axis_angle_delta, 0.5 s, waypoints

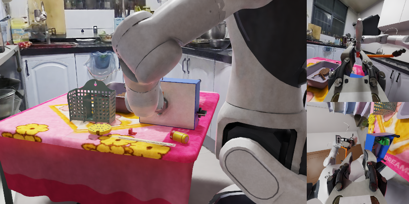R 467 -121 307, -1 89 -45, 13 -44 -89, 30. L 373 45 319, 30 -73 61, -95 -20 23, 12. Camera -159 890 395, 52 -81 -28, -84 -54 0

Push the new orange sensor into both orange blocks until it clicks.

right position: -10.7 6.7 0.5; rotation: 0.85 0.53 0.06 33.2; gripper: 2.9
left position: 0.1 0.0 0.0; rotation: -0.41 0.24 0.88 0.1; gripper: 0.0
